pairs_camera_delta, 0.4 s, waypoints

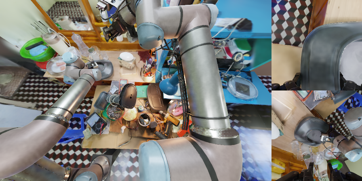R -145 -287 431, -66 2 75, -62 55 -56, 30. L -404 -140 791, 5 21 98, -13 -97 22, 74. Camera 790, -2 -41 -91

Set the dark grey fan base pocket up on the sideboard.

R: position x=+1 y=+0 z=+0 rotation rx=-0.2 ry=+0.1 rz=+0.1 grip=+1 | L: position x=-1 y=+4 z=+16 rotation rx=+0.1 ry=+0.0 rz=-0.1 grip=-40
